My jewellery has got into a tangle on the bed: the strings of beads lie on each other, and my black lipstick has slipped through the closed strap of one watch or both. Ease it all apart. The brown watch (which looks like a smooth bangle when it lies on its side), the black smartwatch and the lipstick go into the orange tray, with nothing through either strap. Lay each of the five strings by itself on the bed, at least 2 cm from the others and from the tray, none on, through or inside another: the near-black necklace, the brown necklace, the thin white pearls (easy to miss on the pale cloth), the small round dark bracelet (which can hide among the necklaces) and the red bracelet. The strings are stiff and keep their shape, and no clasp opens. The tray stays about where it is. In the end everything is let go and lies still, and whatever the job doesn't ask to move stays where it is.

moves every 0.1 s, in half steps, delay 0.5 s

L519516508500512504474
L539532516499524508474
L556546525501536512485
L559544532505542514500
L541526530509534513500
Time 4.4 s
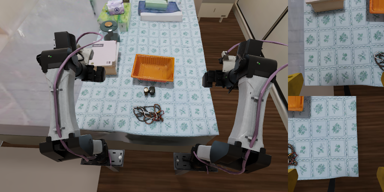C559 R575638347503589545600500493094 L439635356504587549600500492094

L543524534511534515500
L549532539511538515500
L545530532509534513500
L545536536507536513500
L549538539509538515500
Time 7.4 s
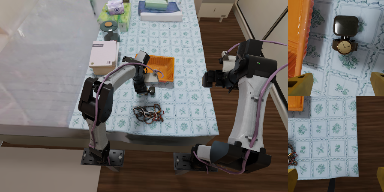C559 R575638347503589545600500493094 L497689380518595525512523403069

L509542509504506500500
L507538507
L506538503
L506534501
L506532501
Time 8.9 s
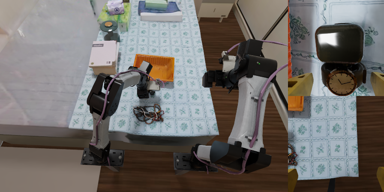C559 R575638347503589545600500493094 L500707383519595526504526404069

L502512496
L502510496
L502508496
L500504498
hold
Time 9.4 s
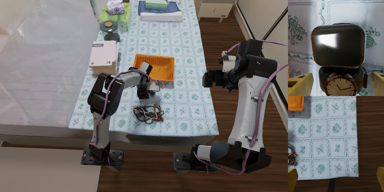C559 R575638347503589545600500493094 L500708383519594527504526404069

hold
hold
L500500500498498500494
L500500500500498500494
L500500500500498500488
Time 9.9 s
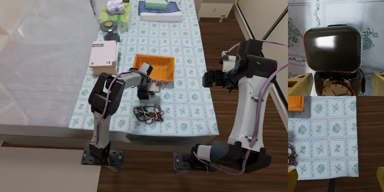C559 R575638347503589545600500493094 L500709382519595525502526403069

L500498500500500498488
L500498500500500498488
L500498498498500500488
L498500498498500500488
L498500496498500500488
L498500496498500500494
L498500496498500500494
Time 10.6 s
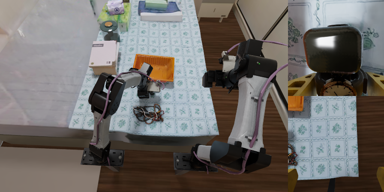C559 R575638347503589545600500493094 L500709383519595526502526403051

L496500496497500508494
L496498496497500516504
L492498497498500526500
L492496501499500532500
L488496503499498534500
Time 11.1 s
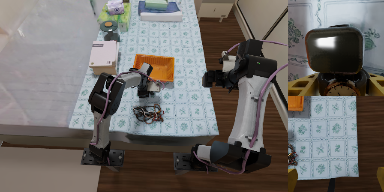C559 R575638347503589545600500493094 L500709383519595526502526404048

L482494502499498536500
L472496501499496528500
L464496501500496520500
L468496503503496512500
L468496503503498508500
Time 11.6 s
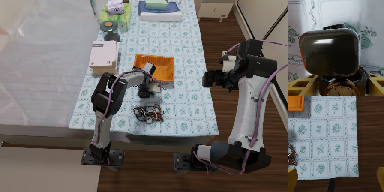C559 R575638347503589545600500493094 L500709382508597524498524403048

L464496503503496508500
L458496502501496508500
L458494502501496508500
L454494502501496510500
L452494502501496510500
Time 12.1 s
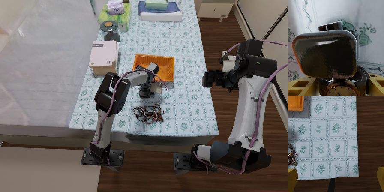C559 R575638347503589545600500493094 L500709382501597524495524403048

L458494500501498510500
L462494500501498510500
L466494501501498508500
L468494499501496508500
L468494499501496508500
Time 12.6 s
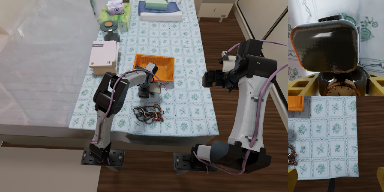C559 R575638347503589545600500493094 L498709382501597524495524403048

L470494499501496508500
L474494500501496508500
L484494501501498506500
L490494499
L494494499
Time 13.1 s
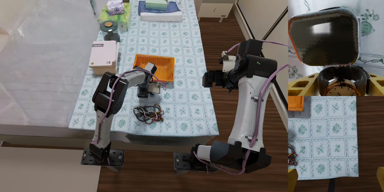C559 R575638347503589545600500493094 L496709382501597524495524403048

L496494500
L502496500
L504496502
L506496503
L508496503
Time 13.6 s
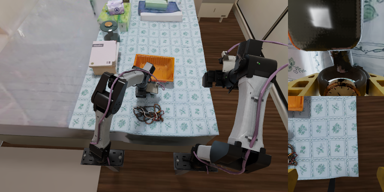C559 R575638347503589545600500493094 L493709382497597524496524403048

L508496503
L508496503
L506496503
L506496503
L504496502
L504496502
L504496502
L504472502502498496500
L506448503505496492500
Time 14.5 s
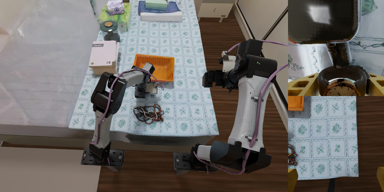C559 R575638347503589545600500493094 L492709381495597524496524403048

L506408505509490487500
L509376511514486479500
L516372546517480473500
L521386574517476471500
L522436592512478475500
L522484590506480480500
L522530586497484484500
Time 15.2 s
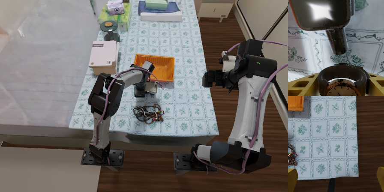C559 R575638347503589545600500493094 L491699381498597526498526403048

L521544560493488489500
L520534566497488488500
L525518579503488486500
L529512599508488483500
L521520576505490486500
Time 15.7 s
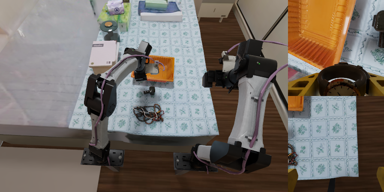C559 R575638347503589545600500493094 L495681397508592539514537408048

L518538570501488486500
L521548572501488484500
L528550593506486482500
L521546572503488484500
L520556568505488484500
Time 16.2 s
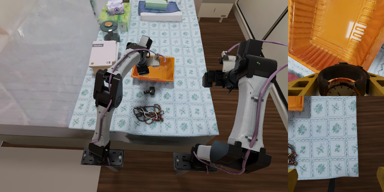C559 R575638347503589545600500493094 L498682411512590542521539410048

L520562568505488484500
L523560576510488483500
L522570566505490486500
L516574546501492490500
L515566536501494492500
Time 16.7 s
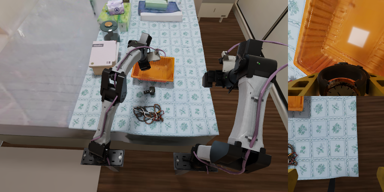C559 R575638347503589545600500493094 L499688422514589544529539412048

L512560525501496492500
L512552525501498492500
L510548523503498494500
L508554519501498494500
L508554517
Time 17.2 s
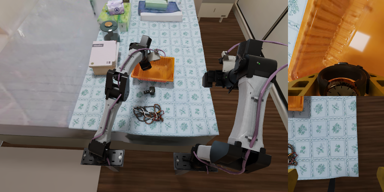C559 R575638347503589545600500493094 L501698430516588545534538414048

L509556515
L507560513
L507560513
L507556513
L507546513
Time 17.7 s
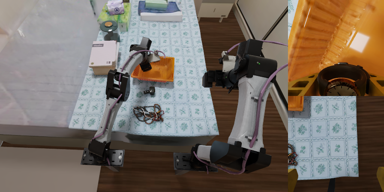C559 R575638347503589545600500493094 L502700431517587546535538414048

L507542515
L507542513
L505544511
L505544511
L503540508
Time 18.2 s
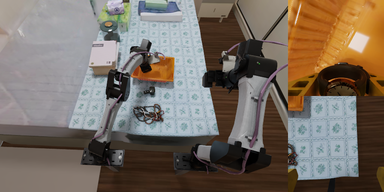C559 R575638347503589545600500493094 L502703431517587546535538414048

L504526504
L502508502
hold
hold
hold
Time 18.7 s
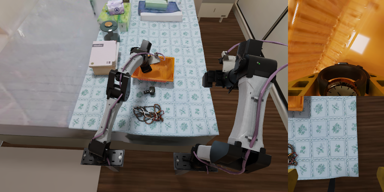C559 R575638347503589545600500493094 L502707432518587546536538414048

hold
hold
L500502498498500502514
L500502498498500502510
L500500500498500502506
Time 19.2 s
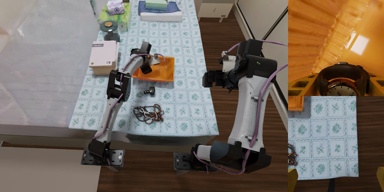C559 R575638347503589545600500493094 L503708433518587546537538415048

L500502496
L500502496
L500502496
L500486496
L500470498500500500500
L500436498506500499500
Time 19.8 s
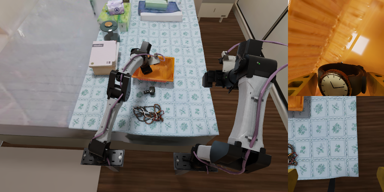C559 R575638347503589545600500493094 L503708433518587546537538415058

L502406502512500497500
L501386472507504495494
L501358446505508490494
L504364452507508491488
L507382444503512490489
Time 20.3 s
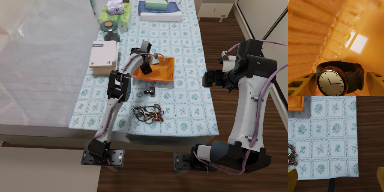C559 R575638347503589545600500493094 L502707433518588544536536414058

L508418436497514490493
L502454410485516493500
L503460426488514495500
L507450428491516493500
L509444425493518491500
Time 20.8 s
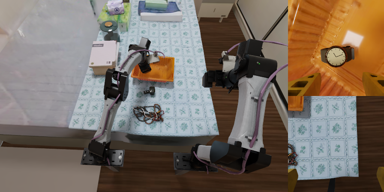C559 R575638347503589545600500493094 L501694426520588543536534413044

L509446406489520491500
L511446425493518491500
L511458425493518491500
L511476421491520491500
L507488404485522493500
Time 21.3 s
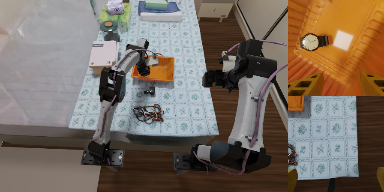C559 R575638347503589545600500493094 L499695411523593528532520407043

L511478429493518491500
L512480433493518489500
L511490427489520489500
L509496428489520491500
L511508449495516491500
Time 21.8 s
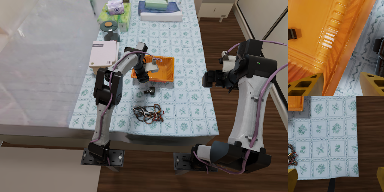C559 R575638347503589545600500493094 L499696396527595514525507403043

L511514467503512490500
L514502483509508491500
L514500495511508491500
L518494506515508489500
L516494503513508491500
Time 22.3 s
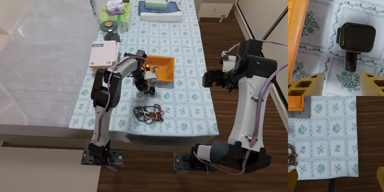C559 R575638347503589545600500493094 L498702384529596500519494402043

L512500497511506493500
L512498499509506493500
L512500497509506493500
L512500497507506495500
L513498495505506494500
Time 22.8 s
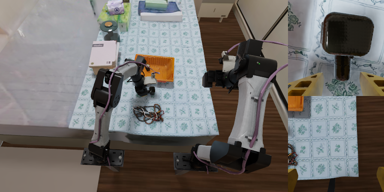C559 R575638347503589545600500493094 L498709382530595500518494402043

L511498495505506494500
L511504493502506496500
L509510491502506496500
L509508491502506496500
L509508489500506496500
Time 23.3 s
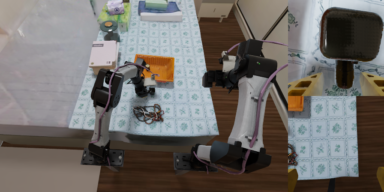C559 R575638347503589545600500493094 L498711382531595502518496402043

L509504489500506496500
L507504489500506498500
L507504487500506498500
L507504487498506498500
L505504486498506498500
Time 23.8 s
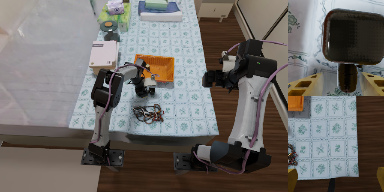C559 R575638347503589545600500493094 L499712383532595504518498402043

L503504484
L503504484
L501502486
L501502488
L499502490
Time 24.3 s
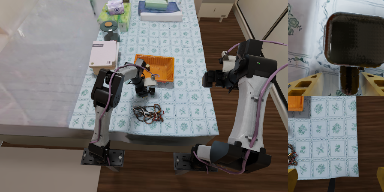C559 R575638347503589545600500493094 L499712383533594504517499401043

L497502492
L497502492
L497502492
L497502492
L497502494
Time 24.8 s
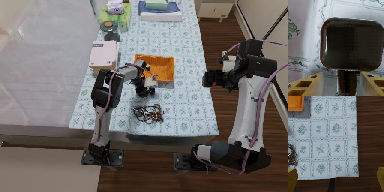C559 R575638347503589545600500493094 L500712383534594505515500401043

L497502494
L497502494
L497502494
L497502494
L496502496
L496502496
L496502496
L496502496
L496502498
L496502498
L496502498
L496502498
L498502498
L496502498
L496502496
L499502494
L499502494500500502494
L498502496500500502494
L498502498500500502488
L498502500500498502488
L498502502502498502488
L498502504502498500488
L498502504502498500488
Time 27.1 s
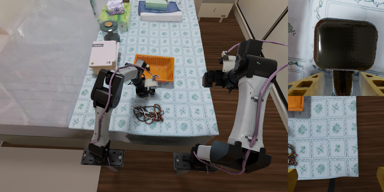C559 R575638347503589545600500493094 L500712382534594503514498401038

L500502504502498500489
L500502504502498500489
L500502504502498500494
L498502504502498502494
L496494504499498512494
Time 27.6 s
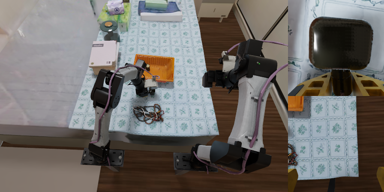C559 R575638347503589545600500493094 L500712381534594503514498401020

L494488503498498522504
L478488504500498522500
L465488513505498514500
L452490520507498507500
L440490515508498505500
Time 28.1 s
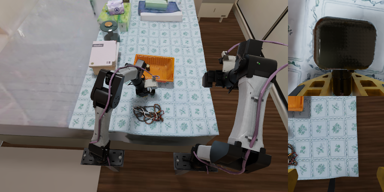C559 R575638347503589545600500493094 L500712381533594502514498401020

L430482514508498505500
L430474516507498507500
L450472523512498505500
L461452529514500503500
L465432531518500502500
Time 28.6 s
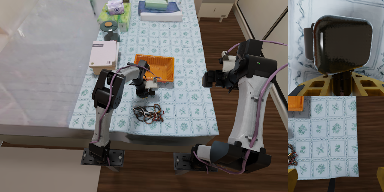C559 R575638347503589545600500493094 L498712378528596498513494401020

L474434538520500498500
L487436549525500494500
L497442556527502492500
L503448556529502493500
L502448560529500493500
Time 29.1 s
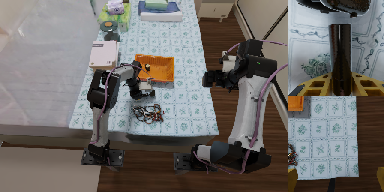C559 R575638347503589545600500493094 L488711373522597491515488402020

L504450563531500493500
L504452561529500493500
L506464547523500494500
L504482526512500497500
L501500508
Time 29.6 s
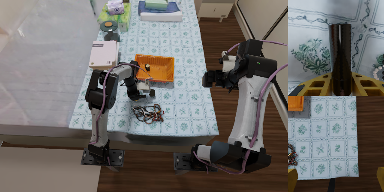C559 R575638347503589545600500493094 L486709372521597489514486402020

L500506500
L500506498
L500506498
L500506498
L500506498
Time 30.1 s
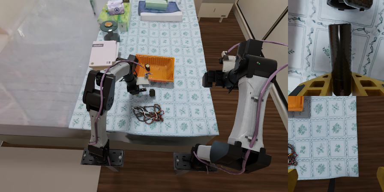C559 R575638347503589545600500493094 L486702379524597501514498401020

L500506498
L500506498
L500506498
L500506498
L500506498
L511490513504502500500
L521472530510504499500
L537446558520508500500
L550430571526512500500
L554438569526516502500
L551454561522516504500
L541472554518514506500
L527490535510510505500
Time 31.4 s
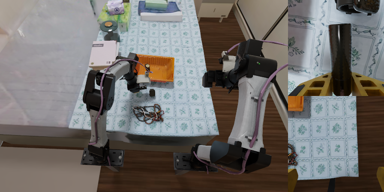C559 R575638347503589545600500493094 L488698385525597508514504401020

L530502541512510505500
L538508550514510505500
L550510569518512504500
L541512552516510503500
L539520552516510501500
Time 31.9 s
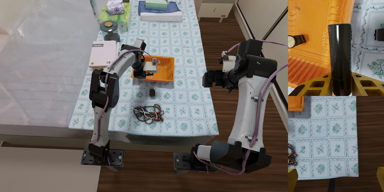C559 R575638347503589545600500493094 L498686400527593523506522403020

L541526556518510502500
L551530575524512500500
L545528560522510500500
L545532556522510502500
L546532563524510500500
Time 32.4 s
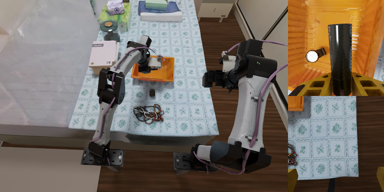C559 R575638347503589545600500493094 L504687410527592529501530405020

L550530571528512499500
L541546556520510500500
L531552539514508501500
L524544528510504501500
L520536520508504501500
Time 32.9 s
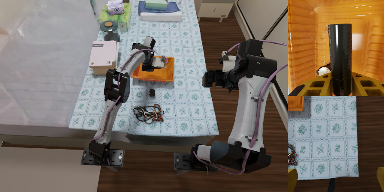C559 R575638347503589545600500493094 L511693421528588538495541409020

L519528516506502501500
L517522514506502499500
L515522511506502499500
L515522509
L514530505
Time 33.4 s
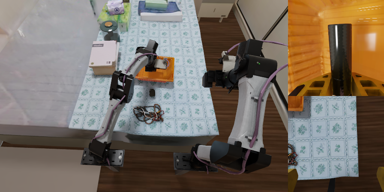C559 R575638347503589545600500493094 L515703427528587541492545411020

L512538501
L510544499
L510534499
L510528501
L510524501
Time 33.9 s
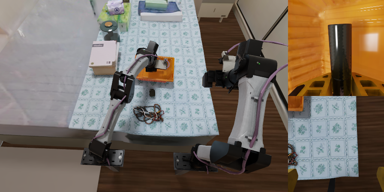C559 R575638347503589545600500493094 L516704429529585544492548412020

L510524499
L510522499
L510522499
L508520499
L504516498
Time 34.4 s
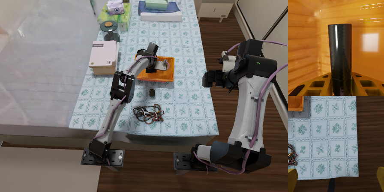C559 R575638347503589545600500493094 L516707429529585543492547412020

L500510498
hold
hold
hold
hold
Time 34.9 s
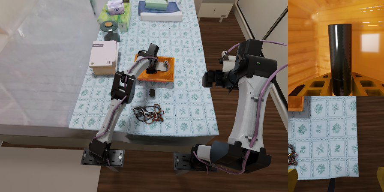C559 R575638347503589545600500493094 L517709429529585543491548413020

hold
R500500500500500500463 L498498498498500502514
R500500500500500500463 L498498498498500502512
R500500500500500500481 L498500498498500502508
L497504494
L497504494
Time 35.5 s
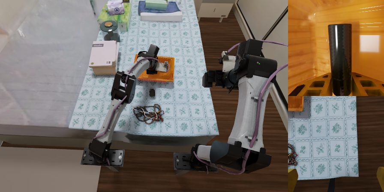C559 R575638347503589545600500493094 L517710429529585544491548413020

L499504494
L498504496
hold
hold
hold
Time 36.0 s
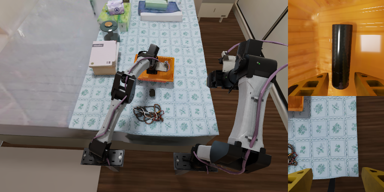C559 R575638347503589545600500493058 L517709429529585544491549413031

L502486500
L502470500
L502440502506500497500
L503414506513500493500
L503414508513500491500
R485512507 L492390501517496490540
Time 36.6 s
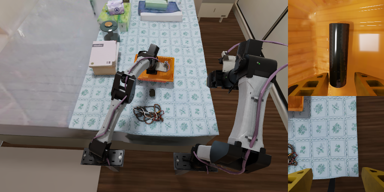C559 R575638347503589545600500493058 L517709428528586543490547412031

R470524515498498500500 L478364494519492486540
R466530519 L475352492522490484540
R457534526500500498500 L463358493522484482526
R453538534502502498500 L447384491518478482517
R444542537 L430410479512472483500
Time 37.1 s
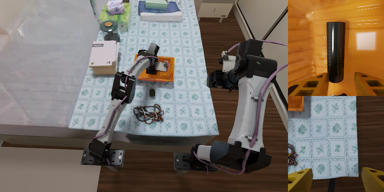C559 R575638347503589545600500493058 L516708427527587540490544411048

R463528533504506498500 L445426491511476485500
R465528535504506498500 L447426489511476487500
R460534541504506496500 L447424485511476487500
R446550543500504498500 L434422472511474487500
R458542536 L441424483511476487500
